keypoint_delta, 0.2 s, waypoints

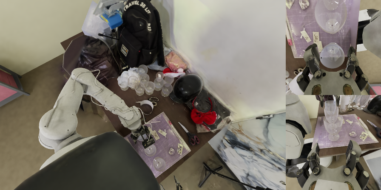R 146 919 -220, -44 26 86, 89 0 45, 88. L -3 904 20, 27 87 -42, -85 0 -53, 91. Camera 997, 0 95 33, 100 0 0

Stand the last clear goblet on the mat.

R500500500496500498504500502 L499483500500500500500500500
